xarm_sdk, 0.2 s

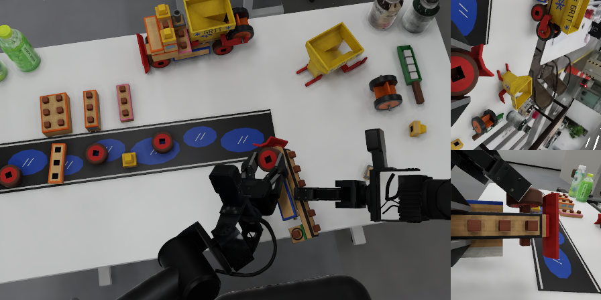R 335 -144 127, 25 85 -47, 10 -50 -86, 31. L 411 -83 153, 80 -49 -35, -31 -83 46, 51. Camera 140 51 1113, 30 -5 -95, -16 -99 0
right.set_servo_cartesian([334.7, -143.7, 127.1, -118.6, -12.5, -9.9])
right.set_gripper_position(249)
left.set_servo_cartesian([410.8, -83.0, 153.2, 127.4, -54.4, 26.4])
left.set_gripper_position(410)

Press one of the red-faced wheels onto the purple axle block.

right.set_servo_cartesian([357.5, -148.0, 131.9, -120.0, -12.6, -11.1])
right.set_gripper_position(0)
left.set_servo_cartesian([410.3, -78.8, 160.4, 127.3, -54.1, 26.0])
left.set_gripper_position(80)
